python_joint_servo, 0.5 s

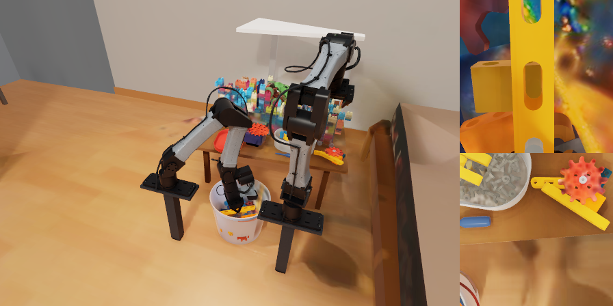R joints -12 77 98 -83 -5 -11, 279 -273 603, 47 0 -88, 0 -100 0, 98. L joints -56 139 35 27 -1 0, 155 5 99, 14 -18 -97, -83 -56 -2, 14. Camera -661 -246 998, 77 27 -57, 33 -94 0
right.servo_j([-0.210, 1.346, 1.707, -1.447, -0.095, -0.184])
right.gripper.move(0.098)
left.servo_j([-0.978, 2.434, 0.617, 0.474, -0.015, -0.003])
left.gripper.move(0.014)

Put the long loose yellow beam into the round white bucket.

left.servo_j([-0.997, 2.479, 0.650, 0.510, 0.003, 0.013])
left.gripper.move(0.000)
